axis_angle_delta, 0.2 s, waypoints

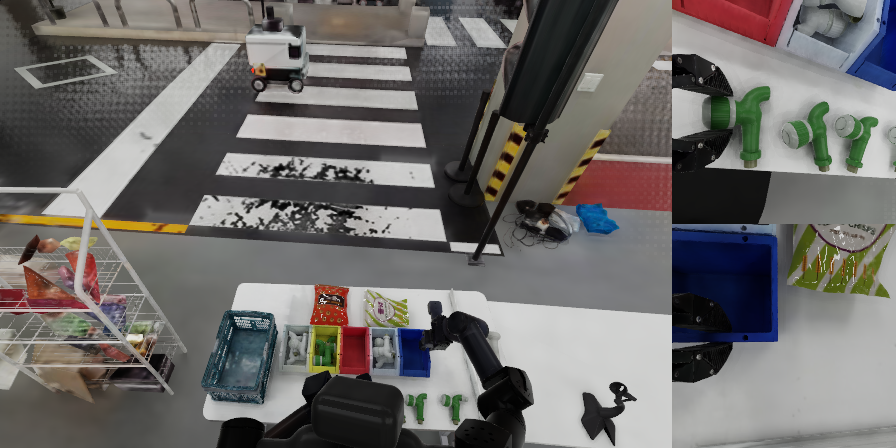R 496 -324 67, 18 0 -98, -2 -100 0, 10. L 294 -38 26, 8 -42 -90, -98 -19 0, 40. Camera -100 46 1386, 70 1 -72, 3 -100 1

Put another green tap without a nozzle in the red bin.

right rotation: 0.70 0.42 0.58 0.1; gripper: 0.0
left position: 1.2 -0.2 3.7; rotation: 0.53 -0.75 -0.40 2.2; gripper: 2.3
